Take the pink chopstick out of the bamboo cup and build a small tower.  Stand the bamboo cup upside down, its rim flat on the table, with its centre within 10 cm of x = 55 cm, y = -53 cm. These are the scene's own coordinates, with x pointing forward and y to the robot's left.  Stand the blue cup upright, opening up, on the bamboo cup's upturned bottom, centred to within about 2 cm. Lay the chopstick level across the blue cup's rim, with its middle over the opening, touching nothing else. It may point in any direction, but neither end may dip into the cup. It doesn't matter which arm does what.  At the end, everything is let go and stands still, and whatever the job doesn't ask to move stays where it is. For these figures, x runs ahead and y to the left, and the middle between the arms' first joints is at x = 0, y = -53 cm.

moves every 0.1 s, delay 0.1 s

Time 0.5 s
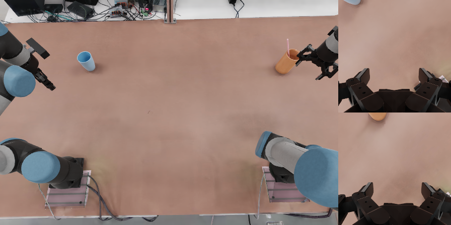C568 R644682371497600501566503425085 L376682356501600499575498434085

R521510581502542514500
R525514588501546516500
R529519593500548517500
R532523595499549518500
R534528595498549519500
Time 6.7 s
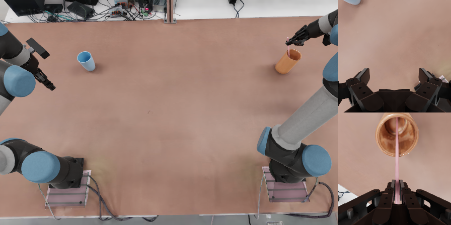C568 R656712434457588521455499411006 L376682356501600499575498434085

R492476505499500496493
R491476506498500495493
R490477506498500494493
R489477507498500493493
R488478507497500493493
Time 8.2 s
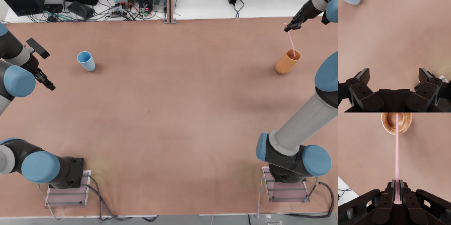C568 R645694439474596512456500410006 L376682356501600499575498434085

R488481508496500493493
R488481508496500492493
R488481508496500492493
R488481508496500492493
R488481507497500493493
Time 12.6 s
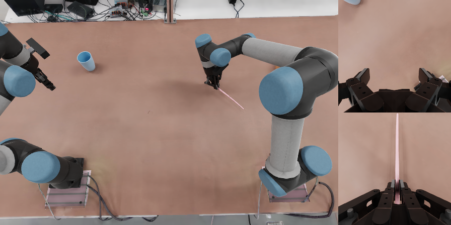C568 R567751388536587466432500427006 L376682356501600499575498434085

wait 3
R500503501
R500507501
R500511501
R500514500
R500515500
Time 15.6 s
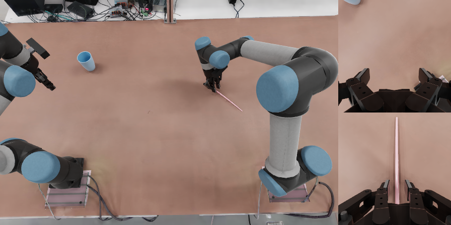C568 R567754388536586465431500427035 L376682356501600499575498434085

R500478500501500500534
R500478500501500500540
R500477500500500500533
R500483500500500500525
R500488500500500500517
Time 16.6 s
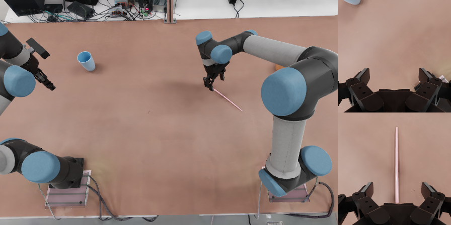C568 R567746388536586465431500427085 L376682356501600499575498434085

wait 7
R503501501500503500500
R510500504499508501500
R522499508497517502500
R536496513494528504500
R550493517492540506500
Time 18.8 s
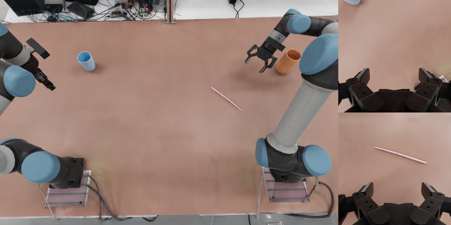C568 R615732408447568450420479556085 L376682356501600499575498434085

R594460532484559514500
R604458531484560516500
R610457527485559517500
R620455524485560518500
R596464517488547515500
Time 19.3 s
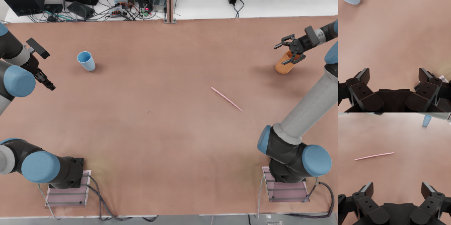C568 R648718419413549491482486597085 L376682356501600499575498434085

R596466513489544515500
R589469508491539514500
R582473505492534513500
R567478502494527510500
R546485501496518507500
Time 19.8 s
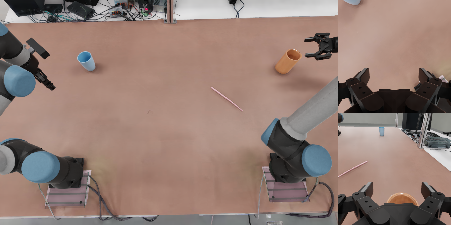C568 R675708423410537524525497597085 L376682356501600499575498434085

R528490500498511504500
R516494500499506502500
R509496500499503501500
R505498500
R504498500
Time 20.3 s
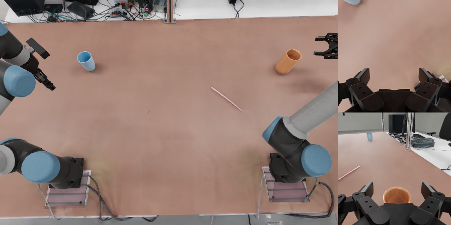C568 R681706423412535531533500594085 L376682356501600499575498434085

R503499500
R502499500
hold
hold
hold
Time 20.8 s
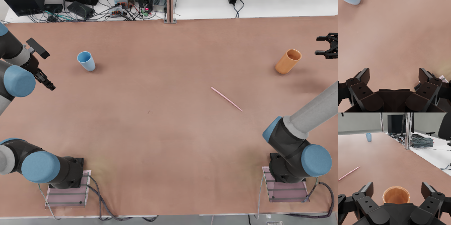C568 R682706423412535532534501594085 L376682356501600499575498434085

hold
R501512500501500502500
R506541501502500505500
R511578501504500510500
R512611498505500514500
R509626495505500515500
R505602494504500512500
R501583493503500510500
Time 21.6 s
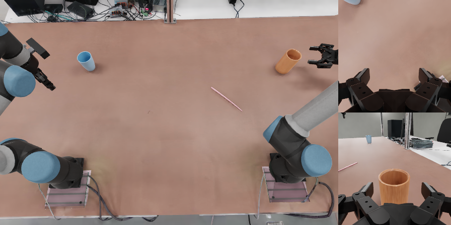C568 R686732423409523533534500594085 L376682356501600499575498434085

R499553494502500506500
R498533496501500504500
R499519498
R499510499
R499506499
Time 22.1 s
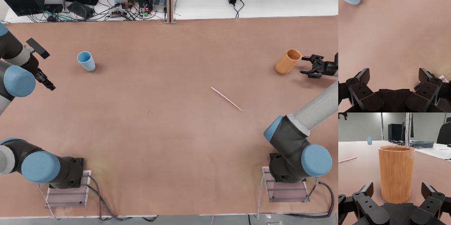C568 R685744421408518534534500594085 L376682356501600499575498434085

R499504499
R499503500
R500502500
hold
hold
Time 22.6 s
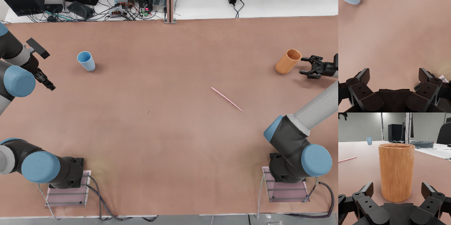C568 R685745421407517534534501594085 L376682356501600499575498434085

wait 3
R495502501501500502500
R491504503502501503500
R486507505502501505500
R482508506503500507500
R480509506503500507500
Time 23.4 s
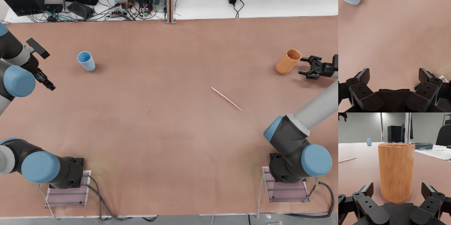C568 R684746422407515534535500594085 L376682356501600499575498434085

R478509507503500507500
R477509507502500507500
R480507506502500506500
R479506507501500505500
R479505507501500504500
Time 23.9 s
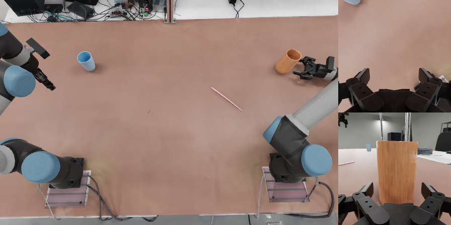C568 R678748424407507535535500594085 L376682356501600499575498434085

R479504507
R478503507
R478502507
R478502507
R478502507
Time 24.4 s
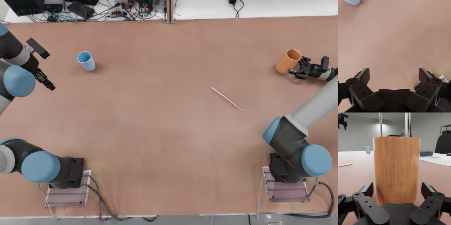C568 R673749426407505535536500593085 L376682356501600499575498434085

R478501507
R480501506
R482500505
R485499504
R489499503
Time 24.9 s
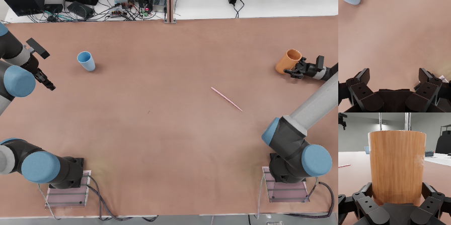C568 R668750428407504535536501593085 L376682356501600499575498434085

R491498502
R494498501
R495498500500499500460
R496498500500499500460
R496498500500499500460
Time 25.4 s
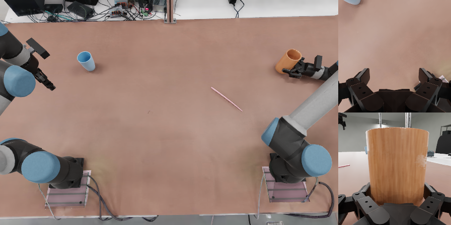C568 R666750428407504535535501594085 L376682356501600499575498434085

R497498500
R498498500500500500460
R499498500500500500460
R500499500500500500460
hold
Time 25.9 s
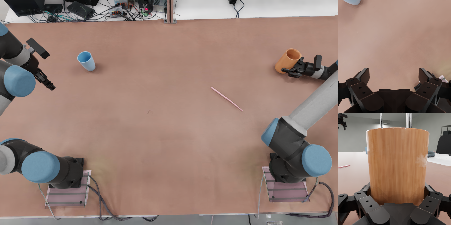C568 R665750428406504535535501594080 L376682356501600499575498434085

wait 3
R500495500
R500490500
R500484500502500499490
R500480500505500498490
R500478500506500498490
R500477500511499496490
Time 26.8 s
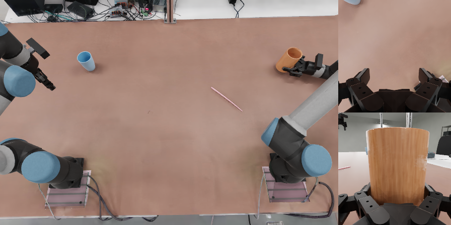C568 R665746428406505535535498594080 L376682356501600499575498434085

R500476500516499494490
R500480500516499494490
R501479500520499492490
R501479500522499491490
R501482500519499493490
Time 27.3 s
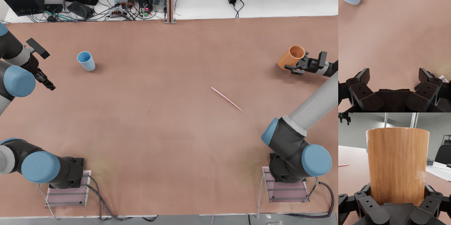C568 R665740428406504535534483593080 L376682356501600499575498434085

R500481500521499492490
R500480500522499492490
R501484500519499493490
R501482500521499492490
R501480500522499491490
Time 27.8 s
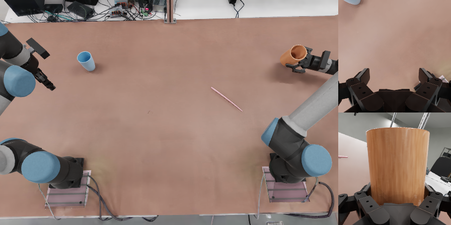C568 R665734428406504535530459586080 L376682356501600499575498434085

R501483500519499493490
R501487501514500495490
R501492501509500497490
R501496501505500498490
R501498501
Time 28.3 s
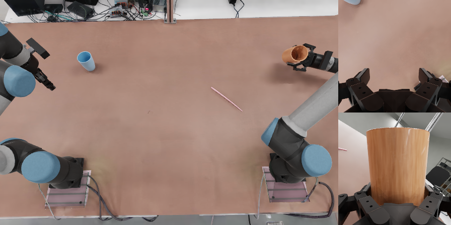C568 R665730428406504535527445579080 L376682356501600499575498434085

R501499501
hold
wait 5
R497500501501499500490
R492500503504498499490
R486500506507496498490
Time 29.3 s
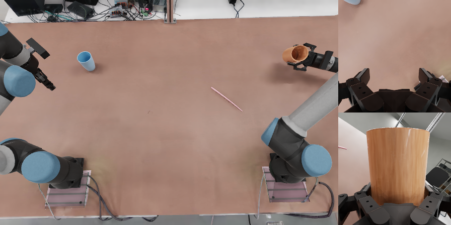C568 R665730429406504535526443578080 L376682356501600499575498434085

R479501509510494497490
R472502511514492496490
R465502514517491495490
R458503515521489494490
R451503516524488494490
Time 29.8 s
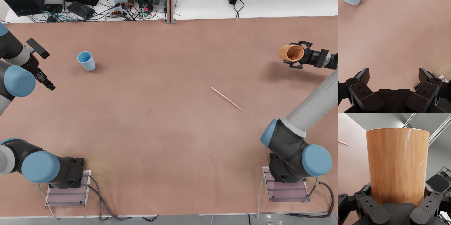C568 R658729432404504529518431571080 L376682356501600499575498434085

R445503517526486494490
R439503517529485495490
R433503517532484495490
R427504516534483496490
R422504515536482497490
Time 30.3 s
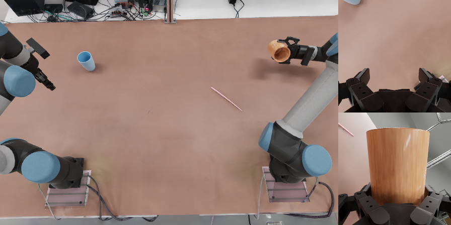C568 R643729437402504517505414551080 L376682356501600499575498434085

R416504513538481498490
R412504511540481499490
R408504507541480501490
R404504504542480503490
R401505500543479504490
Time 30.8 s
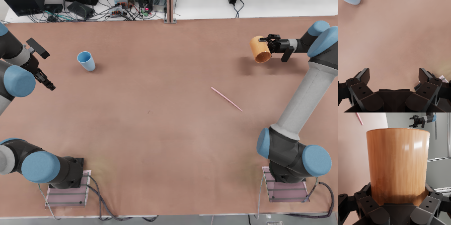C568 R618729441400503499497401513080 L376682356501600499575498434085

R398505496543479506490
R396505491543479508490
R395505487543479510490
R395505482542479512490
R396505478542479513490
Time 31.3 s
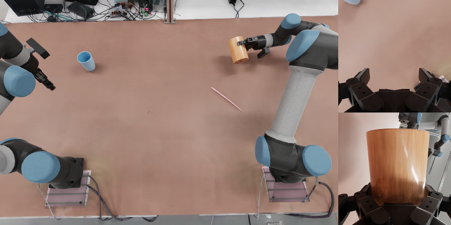C568 R588730440402502479505406467080 L376682356501600499575498434085

R397505473541480515490
R399505469540480516490
R401505465538480517490
R404506462536481518490
R408506460534482519490
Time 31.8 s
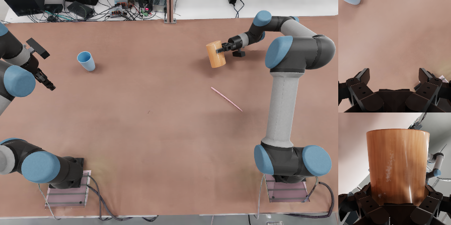C568 R554730432409501458531434432080 L376682356501600499575498434085

R412506458532482519490
R418506457530483519490
R423505456528484519490
R429505456525485519490
R436505457523487518490
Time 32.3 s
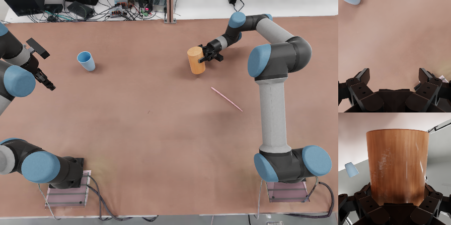C568 R529731419418501443554467423080 L376682356501600499575498434085

R442505460520488517490
R450505463517489515490
R457505467514491513490
R464505471512492511490
R472505476509494509490
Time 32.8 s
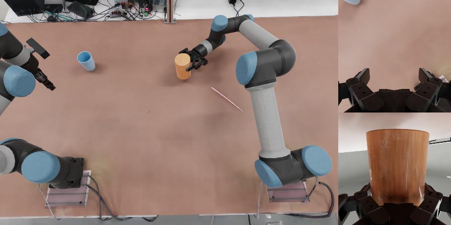C568 R513731409425500434566492425080 L376682356501600499575498434085

R480505482506495506490
R487505488503497504490
R493504493501498502490
R496504495
R498504497
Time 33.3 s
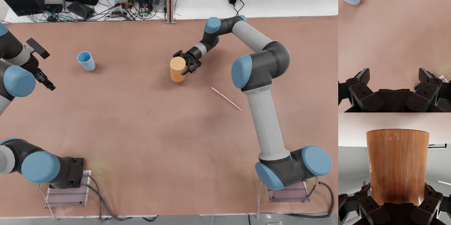C568 R509731405427500431569500427080 L376682356501600499575498434085

R499504497
R500504498
R500503498
R500502499
hold
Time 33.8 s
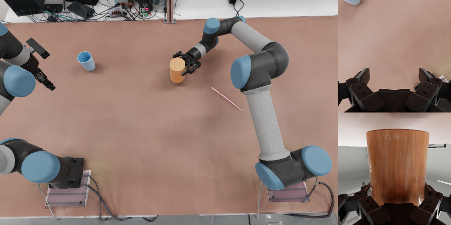C568 R508732404428500431569499428080 L376682356501600499575498434085

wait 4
R500503501
R500507501
R500511501
R500514501
R500514500
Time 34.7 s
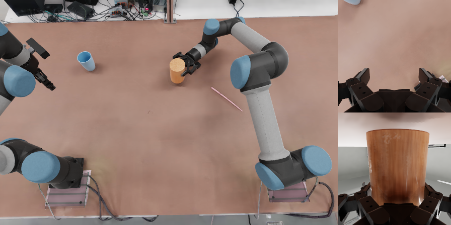C568 R508734404428500431569499428080 L376682356501600499575498434085

R501513500
R501510500
R501508500
R501506500
R501504500
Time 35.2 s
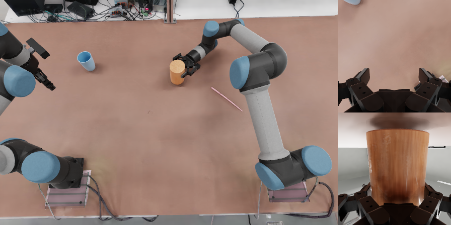C568 R508737404428500431569499428080 L376682356501600499575498434085

R501503500500500500514
R501503500
R500502500
hold
hold
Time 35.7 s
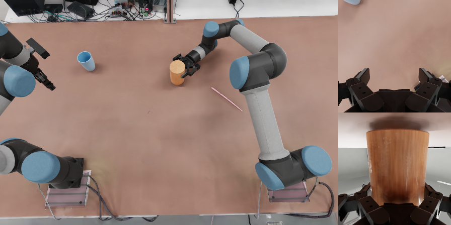C568 R508737404428500431569499428085 L376682356501600499575498434085

hold
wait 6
R504498504
R508496508
R512493511
R515492514
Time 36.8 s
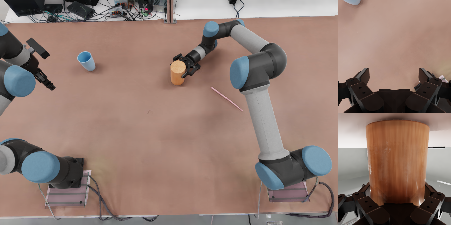C568 R509737405428500431569499428085 L376682356501600499575498434085

R516491515
R516490515
R516488515
R515487514
R514485513
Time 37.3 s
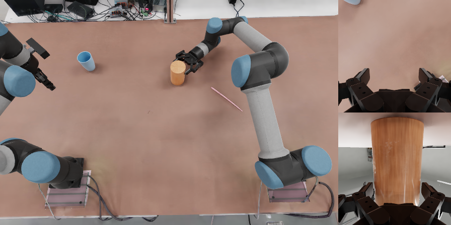C568 R513735409428500431569499428085 L376682356501600499575498434085

R513483512
R512483511
R511481511
R510479510
R509478509
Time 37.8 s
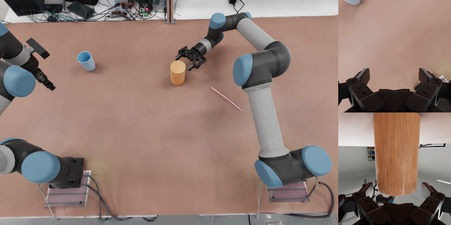C568 R517730412428499431569499428085 L376682356501600499575498434085

R509477509
R509475509
R509475509
R507479507
R505484505
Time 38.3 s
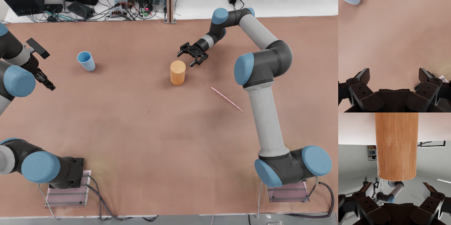C568 R519725414428499431569499428085 L376682356501600499575498434085

R504489503
R503492502
R502494501
R501496501
R500498500
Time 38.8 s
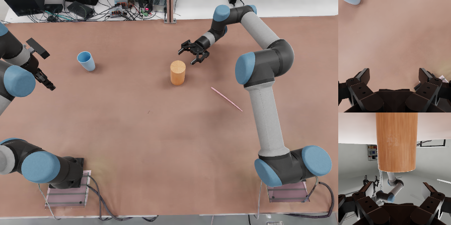C568 R520722415428500431569499428085 L376682356501600499575498434085

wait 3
R500502500
R500502500
R500502500
R500502500
hold
hold
R500502499
R502501496502499501500
R505500492506497502500
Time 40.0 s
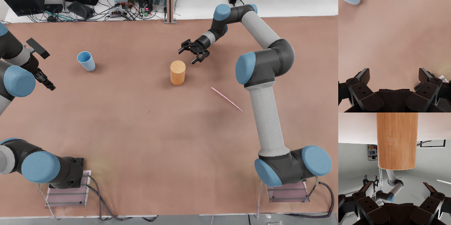C568 R520721415428500431569500428085 L376682356501600499575498434085

R509499487510495504500
R513497482515492505500
R517496477519490507500
R522496471523487508500
R526497467527485509500
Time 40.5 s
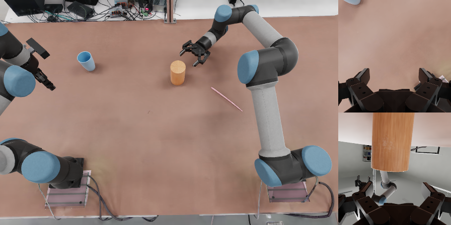C568 R523722410433506426574512434085 L376682356501600499575498434085

R531500463530483509500
R534503460533481509500
R538506458536479509500
R542509457538478508500
R545513456540476508500
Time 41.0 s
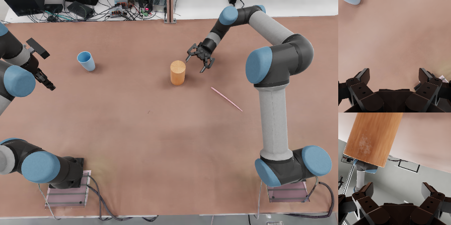C568 R534723399446526420582538457085 L376682356501600499575498434085

R547516457541475507500
R550519458542475505500
R551520461543474504500
R553521463544474502500
R553521466544475501500
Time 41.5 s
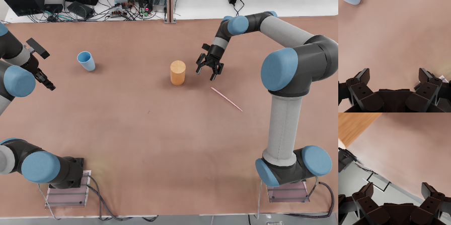C568 R547729388462553424585553495085 L376682356501600499575498434085

R554520469543475499500
R553519472542476497500
R553517475541478496500
R551514477539479494500
R550511479538481493500
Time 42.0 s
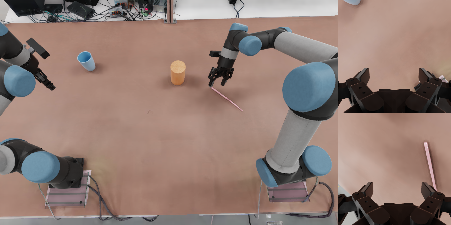C568 R565736378481585451580543542085 L376682356501600499575498434085

R547508480535483493500
R545505481533484492500
R541502483530486492500
R537500484527488492500
R532499486524490493500
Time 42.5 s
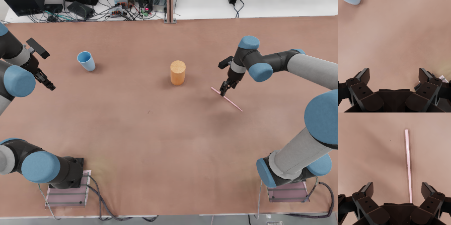C568 R578738374492597478574520564085 L376682356501600499575498434085

R527498487520492494500
R522498490516494495500
R515497492511496496500
R510498495507497498500
R505498497504498499500
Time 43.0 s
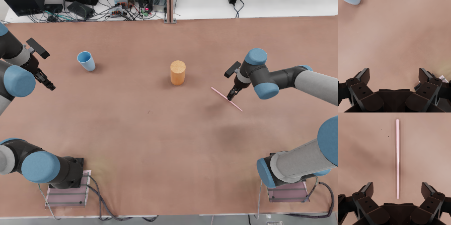C568 R586738370500600498569502572085 L376682356501600499575498434085

R502498498
R501498499
hold
hold
hold
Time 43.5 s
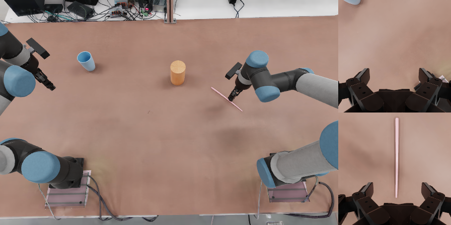C568 R587738370500600499568500573085 L376682356501600499575498434085

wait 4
L501501505
L505502520501498500500
L510506543501495499500
L514513571502492499500
L517523597503489499500
